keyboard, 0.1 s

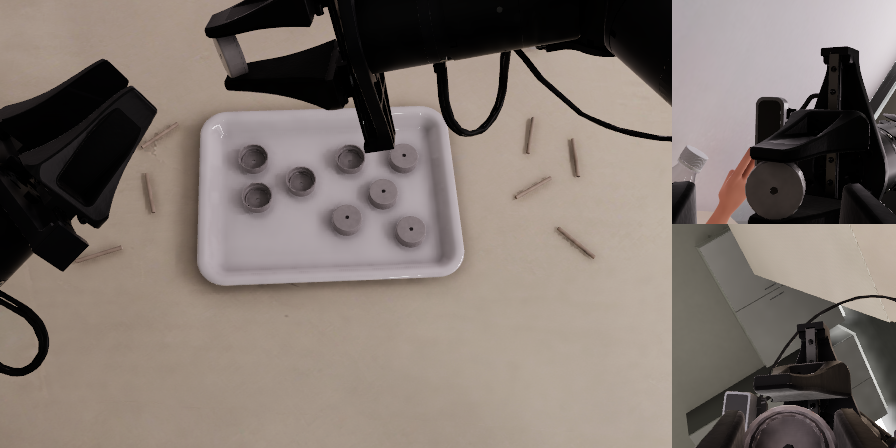R -49 378 294, -95 30 -1, 27 86 -44, 29. L -121 377 255, 68 -28 67, 49 -51 -71, 51. Camera 696, 2 91 42, 100 -3 0

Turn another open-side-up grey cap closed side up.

R> a4 r3 s4 k1 x10 L> d3 r5 i1 e1 l1
